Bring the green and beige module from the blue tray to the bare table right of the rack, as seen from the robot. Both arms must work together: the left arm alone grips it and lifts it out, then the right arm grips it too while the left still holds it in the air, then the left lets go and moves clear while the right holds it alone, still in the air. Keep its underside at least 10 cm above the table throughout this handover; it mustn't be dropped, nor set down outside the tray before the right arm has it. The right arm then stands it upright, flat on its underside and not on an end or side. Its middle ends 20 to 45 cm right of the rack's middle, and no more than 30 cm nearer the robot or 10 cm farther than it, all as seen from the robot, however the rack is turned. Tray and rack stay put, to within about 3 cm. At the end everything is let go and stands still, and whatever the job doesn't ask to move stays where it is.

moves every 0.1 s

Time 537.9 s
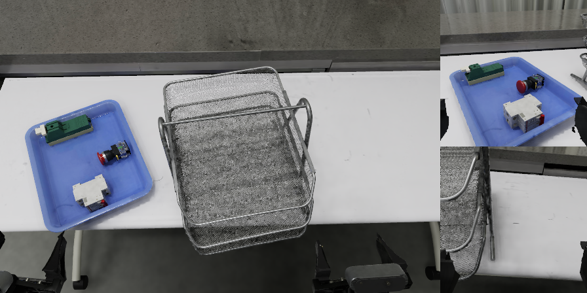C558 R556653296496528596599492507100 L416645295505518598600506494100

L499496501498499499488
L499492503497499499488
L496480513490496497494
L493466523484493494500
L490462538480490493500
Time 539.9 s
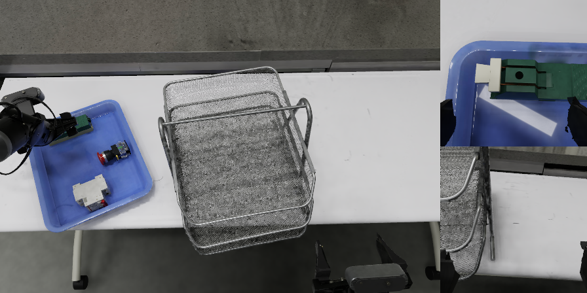C558 R556653296496528596599492507100 L392672366475584548589500545089

L492468506505497503500
L493465503505498503500
L494465502505498503500
L494465502505498503500
L494465502505498503500
L494465502505498503500
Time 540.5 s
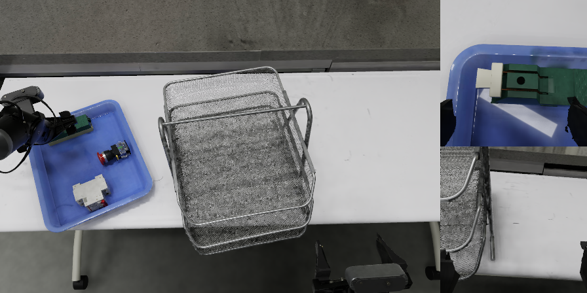C558 R556653296496528596599492507100 L392671367474584548589501546089

L495468501505499503500
L497474501504499502500
L498485501
L499494500
hold
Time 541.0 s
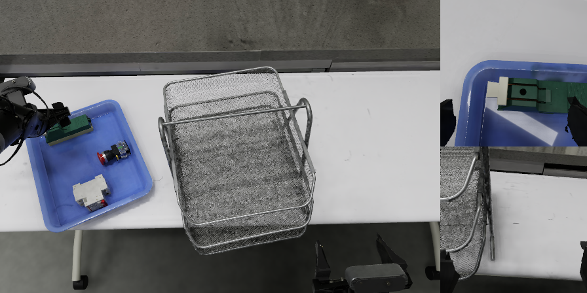C558 R556653296496528596599492507100 L390664368471581551588501548089

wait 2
L500502501
L499504503
L496512508
L494520513
L492527516
L493530518
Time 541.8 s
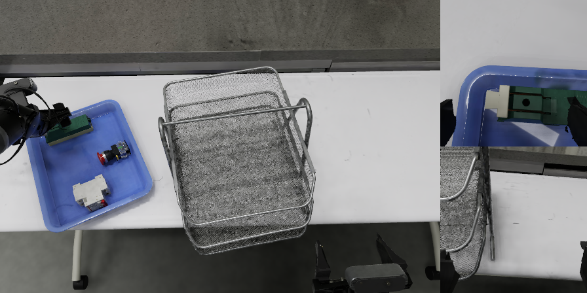C558 R556653296496528596599492507100 L388669371471581550588502548089

L494525516
L496519513
L498511509
L499507506
L500504504
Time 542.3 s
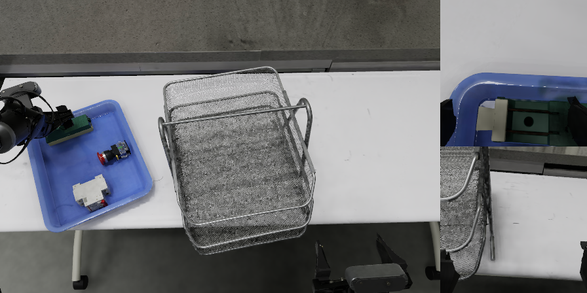C558 R556653296496528596599492507100 L386675374471581550588502548089

L500503503
L501502503
L501502503
L501502502
L501503502
L501503502
L501502501
hold
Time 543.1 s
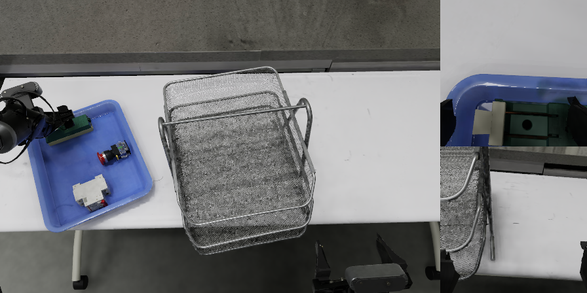C558 R556653296496528596599492507100 L386676375471581551588501547089

hold
hold
R500497500500500500472 L500499500500501500460
R500494500500500500472 L500499500500501500460
R499481500501499500486 L500500500500501500460
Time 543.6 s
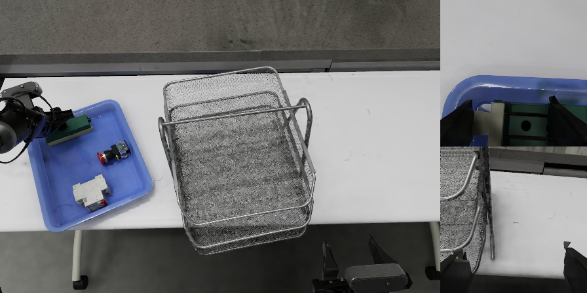C558 R556653296496528596599492507073 L386676375472581551588501547057

R499468501503499500500 L500500500500500500460
R497453501504498499500 L500500499500500500460
R496446502504497499500 L500500499500500500460
R493445502503495499500 L500495499
R490446502502494499500 L500490498
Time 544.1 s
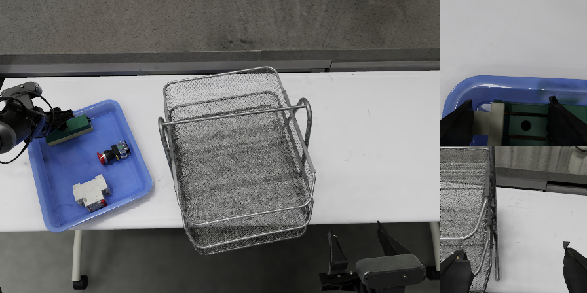C558 R554637297492525596599491511073 L386676375472581551588501547057

R487447502500492499500 L505472492499502500490
R484448503499490499500 L510453485499503500490
R479450504498487499500 L522438476500506500490
R475453505497486499500 L532433469500508499490
R473457506495485498500 L541438462500511499490
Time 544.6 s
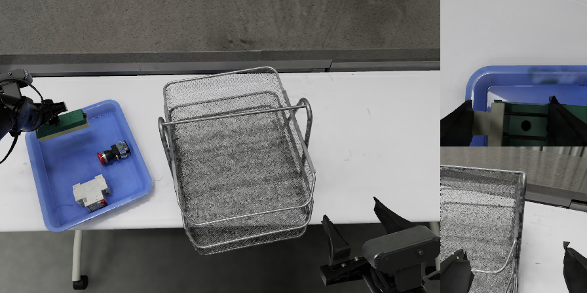C558 R546619298476529592596491528073 L392657367475582551591502541057

R470461506494484497500 L545444458500512498490
R467467506493483496500 L544449455502513498490
R465472506493483496500 L542451453504513499490
R464477505493483496500 L540452452506514499490
R463479504493484496500 L539453452507514499490
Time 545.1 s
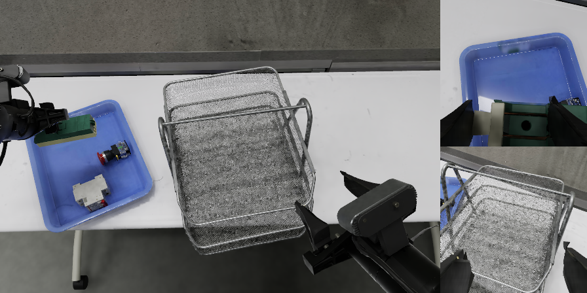C558 R532609301457542580585490551073 L409634347486580559597499524057

R461482502493484495500 L537455452509514499490
R461484502493485495500 L537457452510515499490
R462488502493486494500 L537460452511516498490
R461490501493486493500 L538461453511517498490
R460493499493486493500 L545465457510521498490
